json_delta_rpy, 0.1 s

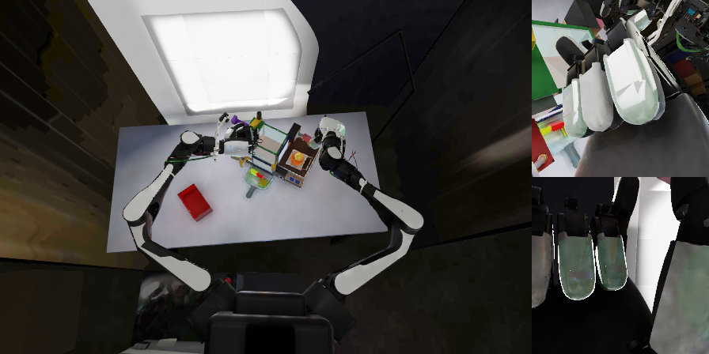R 540 -175 215, 39 70 -60, -88 47 -3, 33, tips 44 106 74, 49 47 79, 24 79 11, 36 79 -5, 51 78 -21. L 544 81 282, 76 -37 -53, -43 -90 3, 39, tips 19 -109 69, 21 -42 72, 16 -78 7, 32 -76 -5, 50 -74 -17. Camera 6 18 1191, 35 0 -94, 1 -100 1

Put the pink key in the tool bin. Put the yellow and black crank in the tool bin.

{"right": {"position": {"x": 4.6, "y": 5.3, "z": -4.7}, "rotation": {"roll": 0.1, "pitch": -0.1, "yaw": -0.2}, "grip": 0.41}, "left": {"position": {"x": 6.4, "y": -3.5, "z": -5.4}, "rotation": {"roll": 0.1, "pitch": 0.2, "yaw": -0.1}, "grip": 0.47}}
